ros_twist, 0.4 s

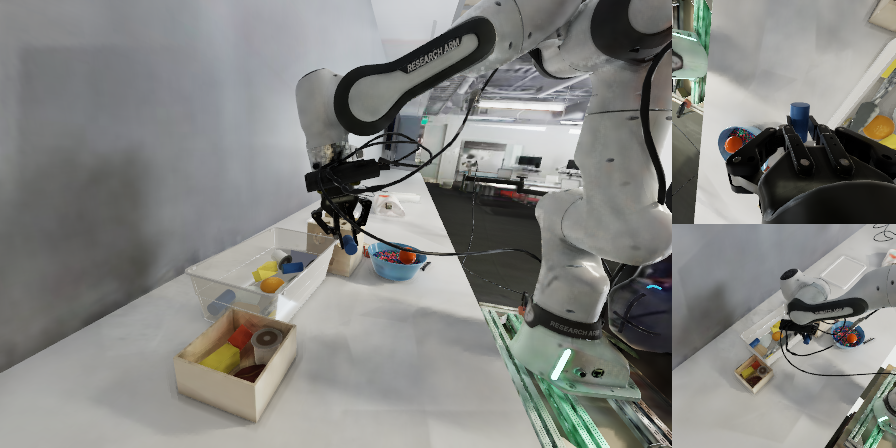R 470 59 156, -26 -10 -96, 89 37 -28, 28. Camera 358 622 366, 24 -93 -28, -96 -27 8

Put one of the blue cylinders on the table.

twist: {linear: {x: -0.072, y: -0.034, z: -0.107}, angular: {x: 0.01, y: 0.01, z: 0.01}}
gripper: {position: 0.000}
